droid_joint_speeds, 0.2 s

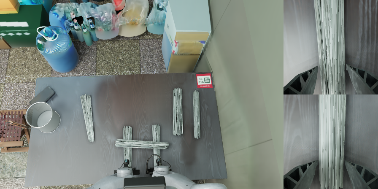R joints -95 -69 28 -70 69 14 -42, 152 -91 19, 19 0 -98, -2 -100 0, 43. L joints 93 -68 -24 -71 -69 12 43, 152 86 18, 22 0 -98, -1 -100 0, 46. Camera 65 9 1571, 34 -1 -94, -4 -100 0

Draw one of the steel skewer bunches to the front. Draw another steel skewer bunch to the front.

[-0.01, -0.01, 0.00, -0.02, 0.01, 0.02, -0.06, 1.00, 0.02, 0.01, 0.01, -0.02, 0.01, -0.01, 0.02, 1.00]
